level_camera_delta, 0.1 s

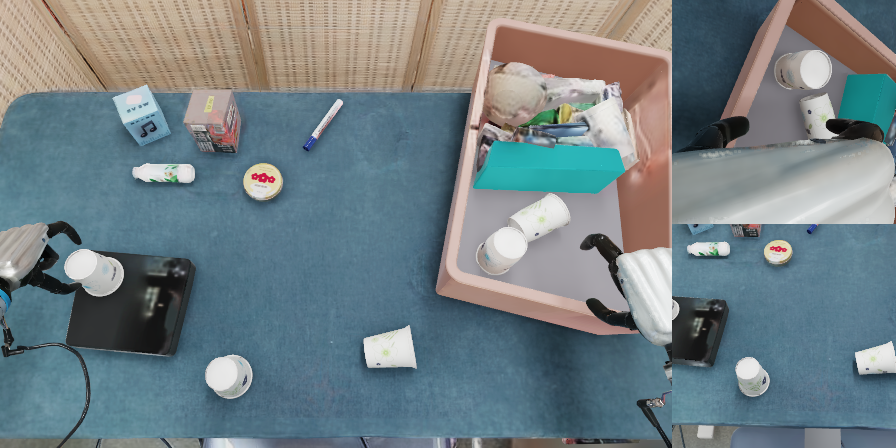R 346 595 156, -28 89 37, -17 -42 89, 66, tips -1 88 128, -10 142 143, -21 77 98, -34 85 78, -49 82 69. L -414 724 209, 37 93 7, -19 0 98, 66, tips -11 83 131, 0 139 143, 12 80 93, 28 85 80, 45 83 72. Camera 855, 1 93 36, 100 -1 0

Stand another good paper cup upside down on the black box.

R500500500500500500508t500501499i500500500m500500500 L505479493500502500508t500500500i500500500
